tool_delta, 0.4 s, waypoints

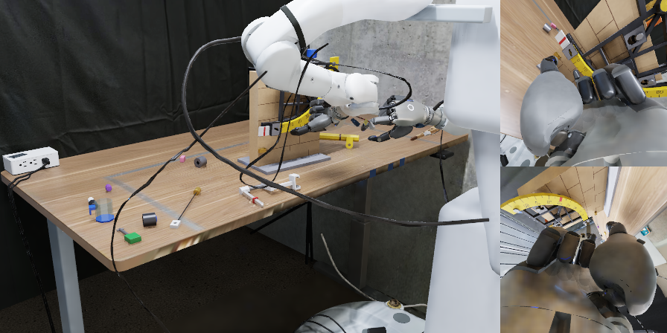R 339 377 1417, -80 41 43, 57 76 33, 31, tips -81 -143 223, -79 -183 224, -38 -138 130, -17 -140 127, 0 -149 119. L 128 357 1385, -94 18 29, 31 7 95, 44, tips -59 144 220, -59 198 221, -22 149 125, -2 151 121, 15 158 110. Camera 496, 0 32 95, 100 0 0

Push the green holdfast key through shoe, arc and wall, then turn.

R500500500500500500499t500500500i500500500 L469440540524487455503t500500500i500500500l500500500
